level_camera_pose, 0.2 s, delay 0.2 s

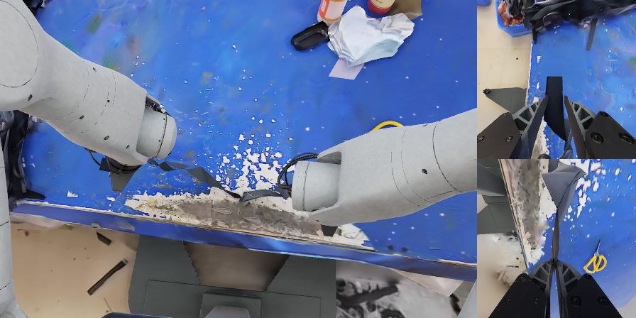R 205 793 164, 28 95 12, 16 -17 97, 4. L -265 787 241, -41 91 5, 12 0 99, 33. Camera 902, 0 95 31, 100 0 0
R551698291528595512516483597004 L434697310459591505512500599033

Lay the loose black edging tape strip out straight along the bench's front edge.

R551698291528595512516483597000 L433697310459591506515500599000
